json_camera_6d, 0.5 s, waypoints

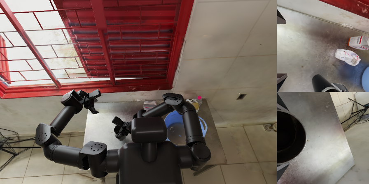R -143 293 1269, -51 27 81, 40 -76 51, 89. L -312 117 1276, 42 42 80, 23 80 -55, 96. Camera 1392, -1 -56 -83
{"right": {"position": [-0.143, 0.293, 1.269], "rotation": [-0.759, -0.586, -0.283, 0.400, -0.763, 0.507], "gripper": 0.089}, "left": {"position": [-0.312, 0.117, 1.276], "rotation": [0.877, -0.416, -0.241, 0.231, 0.805, -0.547], "gripper": 0.096}}

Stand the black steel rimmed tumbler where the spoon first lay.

{"right": {"position": [-0.156, 0.306, 1.291], "rotation": [-0.763, -0.578, -0.288, 0.388, -0.767, 0.511], "gripper": 0.048}, "left": {"position": [-0.312, 0.117, 1.276], "rotation": [0.877, -0.417, -0.241, 0.232, 0.804, -0.548], "gripper": 0.096}}
